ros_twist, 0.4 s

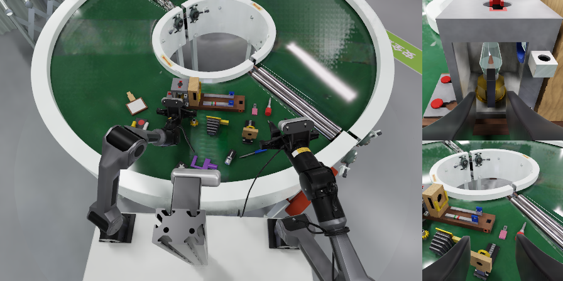R 253 -227 291, 91 23 -36, 25 -97 2, 42. L 500 115 49, 96 -4 -29, -5 -100 0, 28. Camera -145 -39 921, 47 1 -88, 4 -100 1

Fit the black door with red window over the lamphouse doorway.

right_twist: {linear: {x: 0.000, y: 0.000, z: 0.000}, angular: {x: 0.00, y: 0.00, z: 0.00}}
right_gripper: {position: 0.043}
left_twist: {linear: {x: 0.000, y: 0.000, z: -0.002}, angular: {x: 0.00, y: 0.00, z: -0.01}}
left_gripper: {position: 0.029}
